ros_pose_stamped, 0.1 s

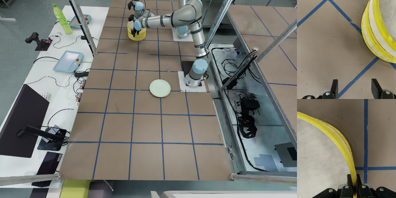R 576 -447 125, 0 -1 -100, 1 -100 1, 8. L 575 -144 139, 16 -15 -97, -68 -73 0, 54. Camera 458 1132 1012, -3 -48 -88, -100 -1 4
right_pose: {position: {x: 0.5764, y: -0.4472, z: 0.1249}, orientation: {x: 1.000, y: 0.003, z: 0.002, w: 0.003}}
right_gripper: {position: 0.0082}
left_pose: {position: {x: 0.5749, y: -0.1437, z: 0.1387}, orientation: {x: 0.925, y: -0.363, z: 0.104, w: 0.042}}
left_gripper: {position: 0.0540}

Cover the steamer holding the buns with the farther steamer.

right_pose: {position: {x: 0.5763, y: -0.4463, z: 0.1133}, orientation: {x: 1.000, y: 0.003, z: 0.000, w: 0.001}}
right_gripper: {position: 0.0002}
left_pose: {position: {x: 0.5751, y: -0.1437, z: 0.1390}, orientation: {x: 0.925, y: -0.363, z: 0.104, w: 0.042}}
